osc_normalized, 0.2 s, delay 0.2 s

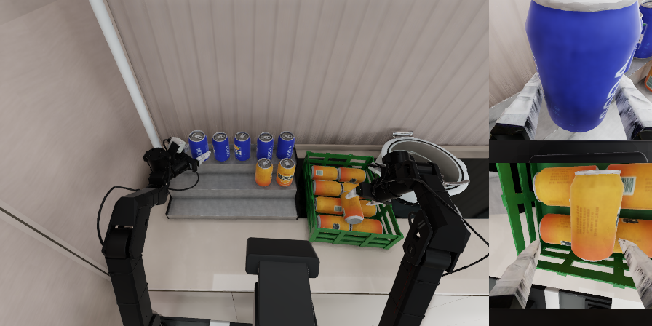R 393 -327 180, 27 28 -92, -5 -95 -31, 85. L 524 246 270, 82 -56 -6, -57 -82 -7, 66. Camera -46 46 843, 66 4 -75, 6 -100 -1

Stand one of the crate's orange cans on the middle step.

[0.001, 0.008, 0.007, -0.005, -0.008, 0.002, -0.71, 0.039, 0.010, -0.068, 0.001, 0.010, -0.001, 0.51]
